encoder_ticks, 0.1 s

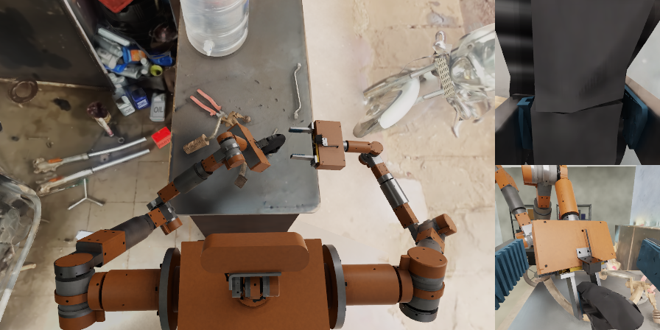R joints 128 -58 -132 -70 148 71 -97, 437 -155 229, 0 98 18, 100 0 0, 85. L joints -118 -105 146 -97 -17 96 -4, 454 -56 106, 20 -41 -89, -88 -47 2, 39. Camera -9 14 1246, 34 -2 -94, -2 -100 1
3509,1390,547,1253,3737,2853,942,85,709,849,3714,950,1859,3142,1998,39

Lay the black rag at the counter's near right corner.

3509,1390,547,1253,3737,2853,942,84,739,894,3682,877,1822,3086,2048,0
